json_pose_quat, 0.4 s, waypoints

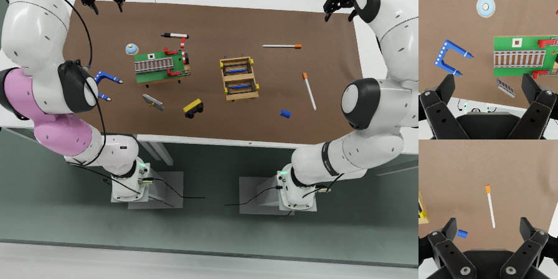R 531 -442 335, -6 -2 -100, 5 -100 1, 87. L 516 429 335, -7 -1 -100, 20 -98 -1, 88. Camera -195 18 1042, 30 1 -95, 5 -100 1
{"right": {"position": [0.531, -0.442, 0.335], "rotation": [0.007, 0.999, 0.026, -0.032], "gripper": 0.087}, "left": {"position": [0.516, 0.429, 0.335], "rotation": [0.000, 0.994, 0.100, -0.036], "gripper": 0.088}}

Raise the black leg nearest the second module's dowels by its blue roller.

{"right": {"position": [0.560, -0.438, 0.281], "rotation": [0.005, 0.993, -0.119, -0.023], "gripper": 0.077}, "left": {"position": [0.509, 0.329, 0.327], "rotation": [0.030, 0.969, 0.241, -0.056], "gripper": 0.070}}
